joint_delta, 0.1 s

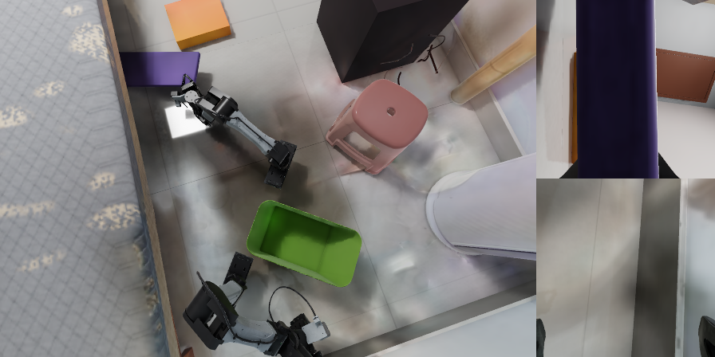R joints -15 78 35 -5 -10 -65, 344 -318 203, 69 1 -73, 59 -58 56, 94. L joints 165 163 90 70 31 -98, -579 503 97, -69 72 -3, -13 -9 99, 24. Camera 47 -11 1180, -7 18 -98, 93 36 0

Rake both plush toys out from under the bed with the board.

R500500500500500500501 L538552551480482479476
